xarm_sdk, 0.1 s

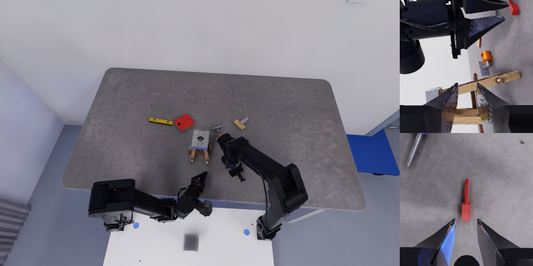R 252 -165 35, 3 -4 -100, -87 -49 0, 23. L 193 -46 112, 86 -48 -17, -12 13 -98, 20. Camera -108 -41 973, 50 3 -86, 5 -100 0
right.set_servo_cartesian([251.7, -164.6, 35.0, -179.9, -2.9, -60.5])
right.set_gripper_position(222)
left.set_servo_cartesian([193.2, -46.1, 111.8, -99.7, 3.3, -119.7])
left.set_gripper_position(197)

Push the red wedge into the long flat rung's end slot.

right.set_servo_cartesian([251.8, -165.1, 28.0, -179.7, -2.0, -60.6])
right.set_gripper_position(241)
left.set_servo_cartesian([192.9, -46.3, 111.7, -99.7, 3.3, -119.8])
left.set_gripper_position(200)
